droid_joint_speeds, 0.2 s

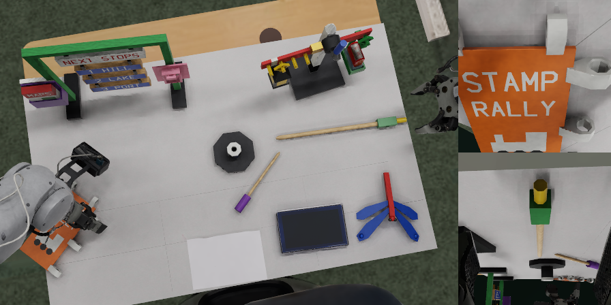R joints -6 -42 -37 -42 104 50 42, 429 -401 58, 0 48 -88, -100 3 1, 76. L joints 2 -44 41 -84 5 -5 -40, 359 317 20, -2 -2 -100, -71 -70 3, 120. Camera 225 27 1186, 17 -3 -99, -17 -98 0

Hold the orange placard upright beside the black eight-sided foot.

[0.00, 0.00, 0.00, 0.00, 0.00, 0.00, 0.00, 0.37, 0.07, -0.06, 0.00, 0.09, 0.00, -0.01, 0.05, 0.00]
